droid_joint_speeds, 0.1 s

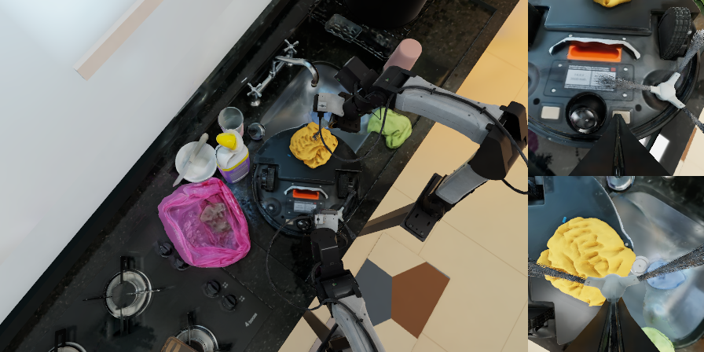R joints -3 99 80 -54 -13 -32, 381 -229 289, 28 22 -93, 53 -85 -4, 6. L joints -37 75 32 -7 11 12, 239 27 231, 39 -53 -75, -80 -60 0, 0. Camera 297 198 1135, 16 -21 -96, -79 -61 0

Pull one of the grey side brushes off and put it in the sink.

[-0.39, 0.08, 0.06, -0.03, -0.09, -0.18, 1.00, 0.10, 0.05, 0.16, -0.24, 0.10, 0.14, 1.00]
